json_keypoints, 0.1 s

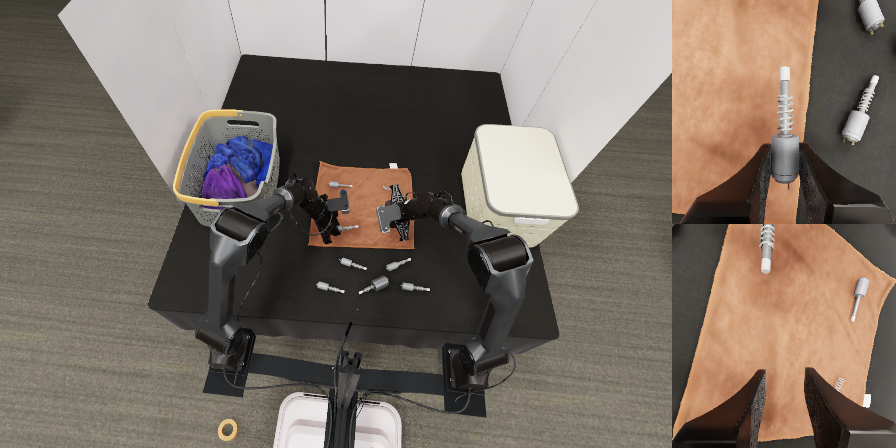R 410 -92 104, 37 40 -84, 84 24 48, 29. L 370 59 74, 5 -43 -90, -99 -15 2, 21. Camera -198 22 1031, 52 3 -85, 7 -100 0
{"right": {"points": [365.5, -139.5, 204.8, 389.3, -97.8, 92.1, 430.8, -86.1, 116.0]}, "left": {"points": [363.9, 110.4, 182.7, 349.3, 56.2, 74.6, 389.7, 62.4, 73.8]}}

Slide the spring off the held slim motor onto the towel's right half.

{"right": {"points": [365.8, -128.3, 200.0, 389.3, -86.7, 87.1, 431.3, -75.6, 110.8]}, "left": {"points": [394.4, 74.2, 185.4, 382.1, 13.9, 81.3, 412.1, 17.9, 79.8]}}
